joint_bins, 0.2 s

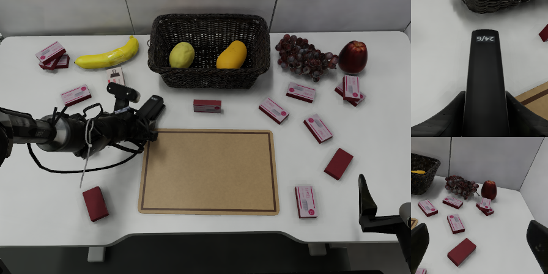R joints 3 1 -1 -7 16 -5, 178 -308 202, 97 -1 -22, 4 -97 22, 100. L joints -15 112 -43 30 -16 -21, 385 151 24, 56 -35 -75, -42 -90 10, 33. Camera 2 -2 699, 45 1 -89, 1 -100 -1

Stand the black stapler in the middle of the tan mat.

128 128 128 128 128 128 255 114 126 133 156 113 121 45
